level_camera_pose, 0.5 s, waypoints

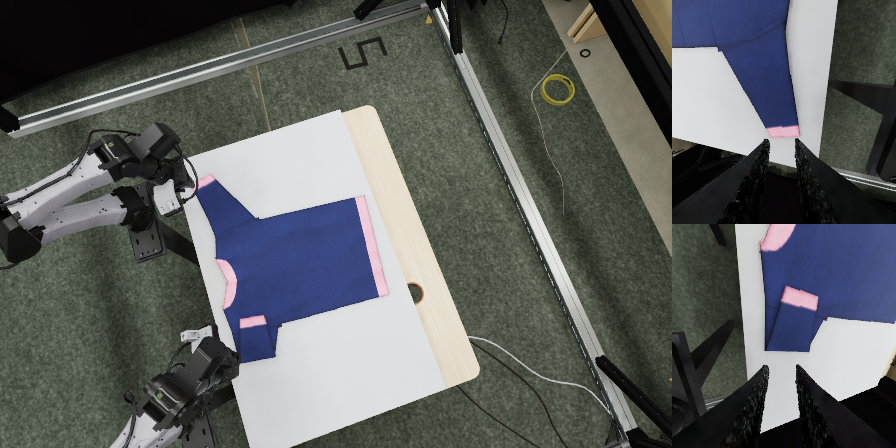R -239 1131 -45, 28 93 23, 87 -34 34, 30. L -377 1132 381, 32 95 1, -91 31 -28, 29. Camera 1218, 0 97 24, 100 0 0
R440783239528593523587466534030 L406783345532595501409531472029

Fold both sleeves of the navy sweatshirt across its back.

R442778244529593521595470499030 L407779348533594501425527439030
